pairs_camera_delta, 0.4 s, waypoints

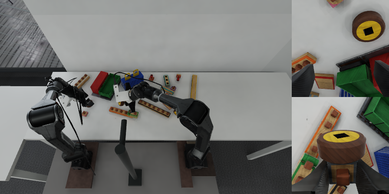R -112 20 878, -43 25 87, -22 -96 16, 31. L -348 16 933, 37 33 87, -62 -61 50, 76. Camera 889, 0 -54 -84

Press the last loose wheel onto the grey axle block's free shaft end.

R: position x=+0 y=+0 z=+0 grip=-31 | L: position x=-30 y=-4 z=+19 rotation rx=+0.5 ry=-6.2 rz=+3.4 grip=+1
